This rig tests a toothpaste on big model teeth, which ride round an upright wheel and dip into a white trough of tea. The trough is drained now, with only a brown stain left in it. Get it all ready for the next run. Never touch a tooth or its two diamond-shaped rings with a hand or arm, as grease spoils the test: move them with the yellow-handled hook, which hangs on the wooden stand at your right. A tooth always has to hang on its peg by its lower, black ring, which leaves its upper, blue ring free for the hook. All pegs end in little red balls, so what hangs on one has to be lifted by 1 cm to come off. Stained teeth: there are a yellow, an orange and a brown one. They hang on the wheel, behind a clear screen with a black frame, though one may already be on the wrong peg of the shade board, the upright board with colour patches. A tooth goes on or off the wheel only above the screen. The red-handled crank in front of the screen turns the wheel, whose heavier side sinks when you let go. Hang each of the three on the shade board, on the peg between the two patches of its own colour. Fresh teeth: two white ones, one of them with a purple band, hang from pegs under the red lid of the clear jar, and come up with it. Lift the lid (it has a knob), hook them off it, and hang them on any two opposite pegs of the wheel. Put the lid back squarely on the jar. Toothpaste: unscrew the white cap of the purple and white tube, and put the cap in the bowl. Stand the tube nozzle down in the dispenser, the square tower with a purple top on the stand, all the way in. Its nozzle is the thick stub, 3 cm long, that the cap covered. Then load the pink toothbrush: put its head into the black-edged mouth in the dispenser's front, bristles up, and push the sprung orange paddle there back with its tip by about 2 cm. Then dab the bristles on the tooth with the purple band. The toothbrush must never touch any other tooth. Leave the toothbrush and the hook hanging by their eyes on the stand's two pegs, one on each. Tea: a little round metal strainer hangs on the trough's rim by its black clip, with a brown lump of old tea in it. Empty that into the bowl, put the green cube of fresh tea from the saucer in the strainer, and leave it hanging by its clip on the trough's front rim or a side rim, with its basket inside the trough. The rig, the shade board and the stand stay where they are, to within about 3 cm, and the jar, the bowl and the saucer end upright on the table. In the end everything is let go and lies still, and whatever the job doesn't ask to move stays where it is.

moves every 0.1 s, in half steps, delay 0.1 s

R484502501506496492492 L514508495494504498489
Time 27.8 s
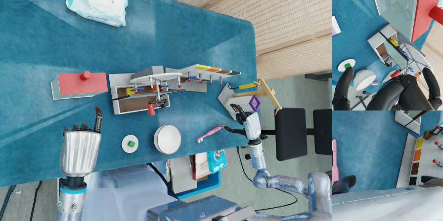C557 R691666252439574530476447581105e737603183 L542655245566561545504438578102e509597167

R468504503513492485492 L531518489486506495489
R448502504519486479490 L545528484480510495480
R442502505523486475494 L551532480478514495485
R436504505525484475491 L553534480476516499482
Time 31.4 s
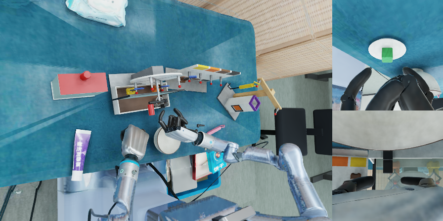C557 R621677258487556582401500484043e707613212 L588687229554580472546500589047e517595194

L504512496
L508524494
R497512514 L508530492
R497524526 L506530492
R495528530 L508530492
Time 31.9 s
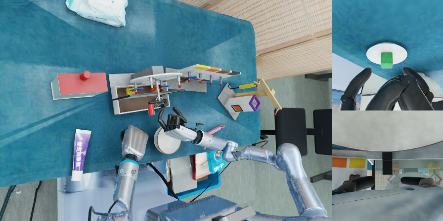C557 R621679259486556582401499484043e705614212 L589691228554580472547500589047e518599194

R493528530 L508530492
R495516516502500498460 L504518494500500500460
R498504504502500498460 L500506496500500500460
R500500500500500500488 L498502498500500500487
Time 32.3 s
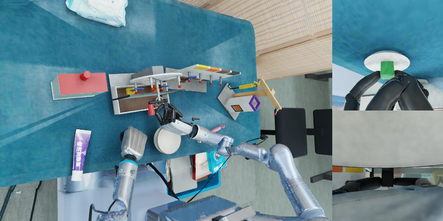C557 R620683264487555582401500484017e700618212 L591695227554579472547500588017e520603193

R500500500500500500488 L498502498500500500487
R500500500500500500488 L498502498500500502487
R500486500 L498484498
R500472500 L500466498
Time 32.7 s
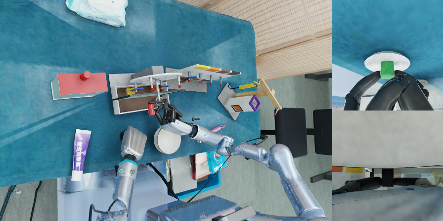C557 R620683264487555582401500484017e700617212 L591695227553580472547500588017e520603193

R500458500 L500456502
R500450500 L500456502
R500462500 L500474502
R502480502 L498492502
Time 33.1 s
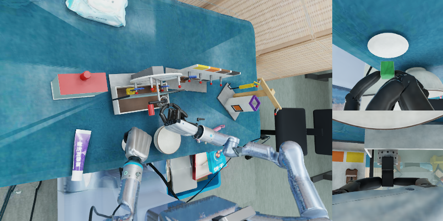C557 R620674264486555582401500484017e705611215 L591687227553580472547500588017e518598195

R502488502
R502484504
R502484504
R502492504
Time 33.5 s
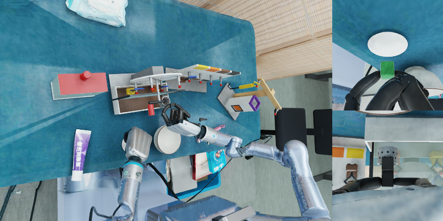C557 R620671263486556582401500483017e707608216 L590687227553580472547500588017e518597195

R502498502
hold
hold
R505494486 L498490496506514498490
R507490468 L498480492510526498490
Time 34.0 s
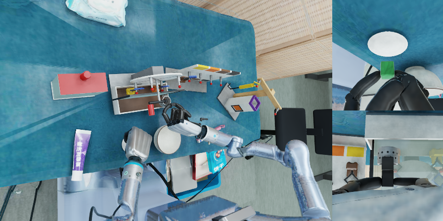C557 R620670263486555582401500483017e708608216 L591686227554580472548499588017e518596195

R512486466486504509490 L492488492514532507490
R513482475475506517490 L494492494514532509490
R515478483471506519490 L496494498514532511490
R515480483469506519490 L498496498513530513490
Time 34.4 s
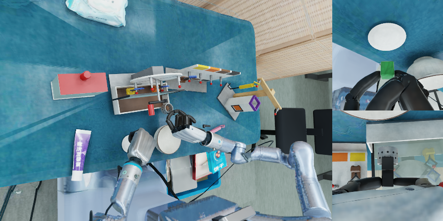C557 R621667257483564575401490486017e712606214 L591683226545584468566493575017e516590195

R517480483469508519490 L500496498513530513490
R517482481467508519490 L498498498513530513490
R519486481467508517490 L496498500513530515490
R517488483467506517490 L498498498511530515490
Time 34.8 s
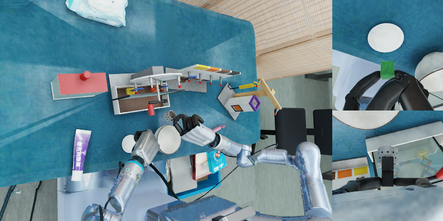C557 R624663252476577559403474495017e716602213 L591681226530590469581493558017e518585199

R517494481465506516490 L498498500511530515490
R517496481467508515490 L496500498511530515490
R515500479465508512490 L496502500508518508490
R513504477465508514490 L498502500502506504490
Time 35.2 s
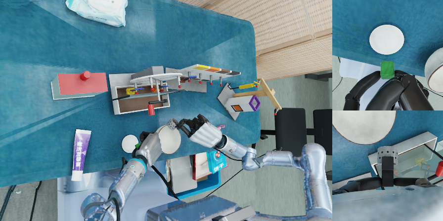C557 R626662248469587539407463507017e720599212 L591681225516594471591497540017e520580203

R513510477465508512490
R513516477465508512490
R511520478465510512490
R509524476465510512490
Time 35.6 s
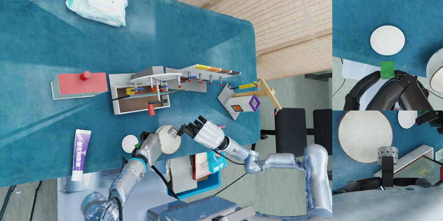C557 R628664243461591517412458523017e722599211 L591681225515595471592498539017e520580203

R505528474463510512490
R507532474465510512490
R507536476465508512490
R505538478465508512490
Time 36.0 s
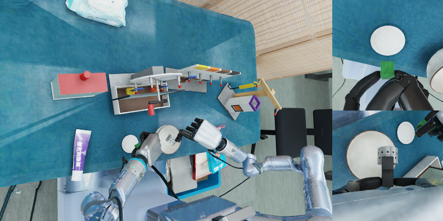C557 R629670237453588496418458539017e722602209 L591681225514595471592498539017e520580203

R505522488482506505490
R504520492482504507490
R504524490471504515490
R504518494484502507490
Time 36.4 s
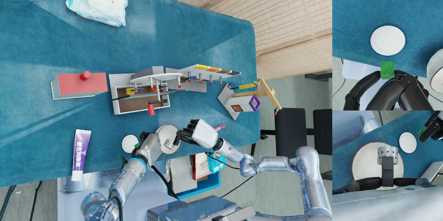C557 R630675234446582481423461551017e721605208 L591681225514595471592498539017e520580203

R502510498484502509490
R502512498471502519490
R506516504471500521490
R506514506473498521490
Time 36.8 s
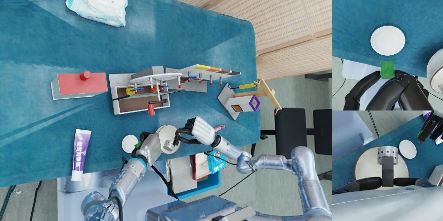C557 R630678234436570467429463560017e718607208 L591681225514595471592498539017e520580203

R506512508473498521490
R504512506473500521490
R504512506473500521490
R504512504473498523490
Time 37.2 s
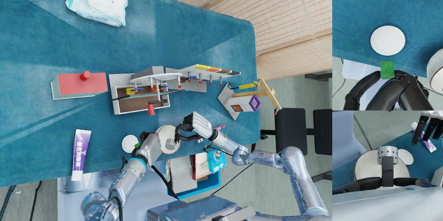C557 R631680236426549453435466568017e713613208 L591681225514595471592498539017e520580203

R504508502487500511490
R500504498
hold
hold
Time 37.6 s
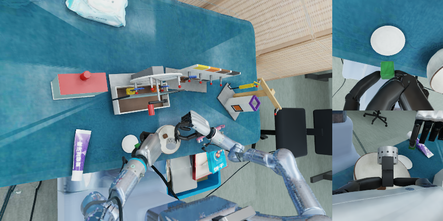C557 R631681236423539449437467570017e710617207 L591681225514595471592498539017e520580203

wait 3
R500496498512500491490
R498492496527500481490
R494486494529500479490
R492486494527500479490
